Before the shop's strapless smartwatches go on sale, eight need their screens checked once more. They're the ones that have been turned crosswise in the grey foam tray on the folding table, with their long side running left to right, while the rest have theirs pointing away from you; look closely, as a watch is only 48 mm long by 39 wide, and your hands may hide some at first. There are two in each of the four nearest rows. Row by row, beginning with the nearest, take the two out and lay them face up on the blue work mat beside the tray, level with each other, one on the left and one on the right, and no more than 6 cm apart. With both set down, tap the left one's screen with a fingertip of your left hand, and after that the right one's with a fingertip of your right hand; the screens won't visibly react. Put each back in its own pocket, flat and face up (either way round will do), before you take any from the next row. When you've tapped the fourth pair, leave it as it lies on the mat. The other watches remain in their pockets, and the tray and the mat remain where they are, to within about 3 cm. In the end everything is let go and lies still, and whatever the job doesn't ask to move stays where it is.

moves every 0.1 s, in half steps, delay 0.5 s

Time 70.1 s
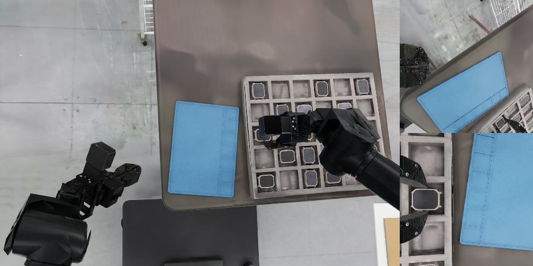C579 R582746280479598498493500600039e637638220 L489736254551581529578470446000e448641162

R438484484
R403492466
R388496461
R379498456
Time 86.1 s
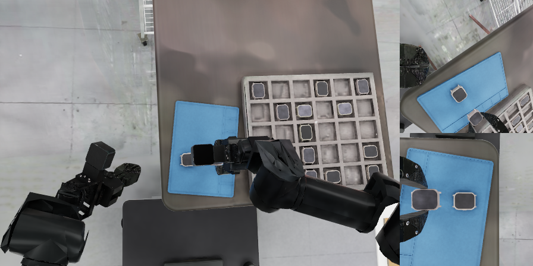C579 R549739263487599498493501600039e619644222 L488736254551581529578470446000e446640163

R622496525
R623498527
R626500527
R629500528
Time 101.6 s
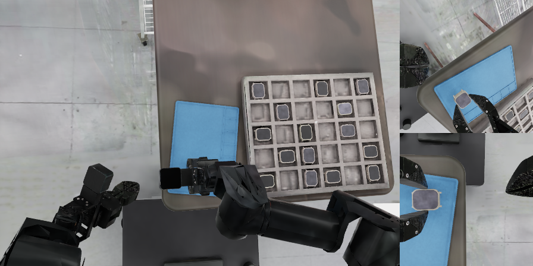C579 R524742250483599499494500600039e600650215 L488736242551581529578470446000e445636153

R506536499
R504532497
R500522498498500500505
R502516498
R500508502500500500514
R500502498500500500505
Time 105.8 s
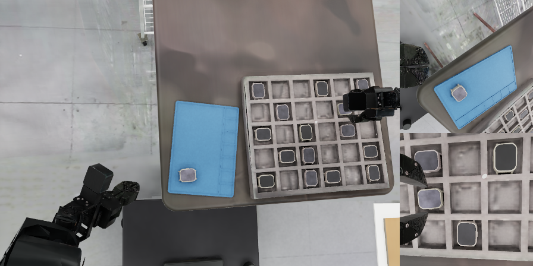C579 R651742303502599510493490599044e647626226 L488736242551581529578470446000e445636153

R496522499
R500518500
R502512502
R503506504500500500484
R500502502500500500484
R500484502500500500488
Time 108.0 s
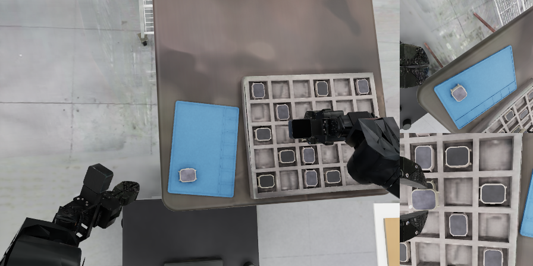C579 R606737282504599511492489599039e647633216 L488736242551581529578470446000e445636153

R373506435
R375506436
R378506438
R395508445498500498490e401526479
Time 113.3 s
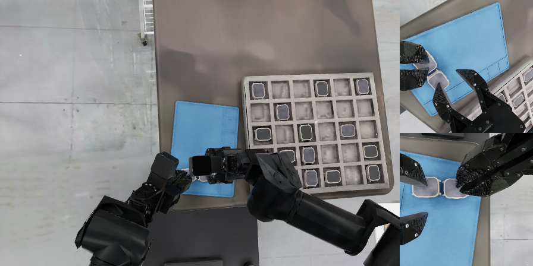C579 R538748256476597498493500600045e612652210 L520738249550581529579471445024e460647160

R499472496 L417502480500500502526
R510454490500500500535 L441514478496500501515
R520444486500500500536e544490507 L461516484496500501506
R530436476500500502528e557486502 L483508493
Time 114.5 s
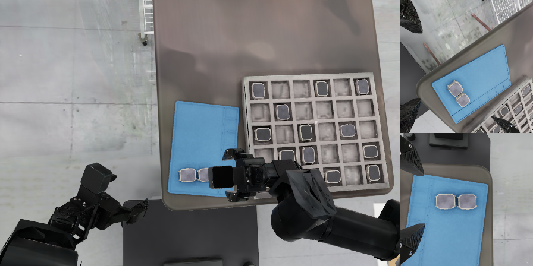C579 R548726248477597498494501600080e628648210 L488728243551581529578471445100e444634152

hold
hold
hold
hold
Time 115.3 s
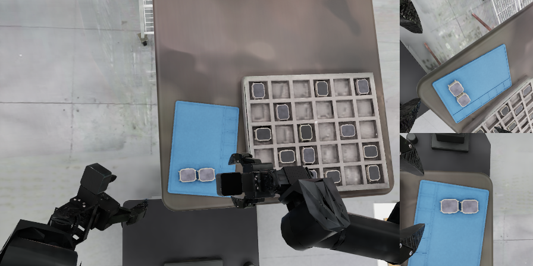C579 R550725247476597498493500600080e631647209 L488728243551581528578470445100e444633152

hold
hold
hold
hold
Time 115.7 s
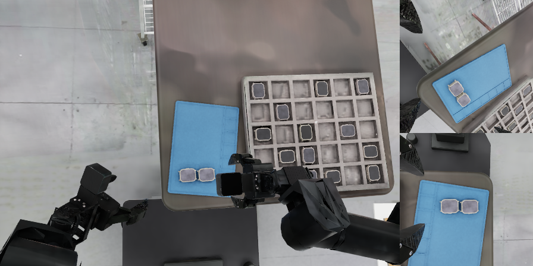C579 R550725247476597499493500600080e631647209 L488728243551581528578470445100e444633152

done
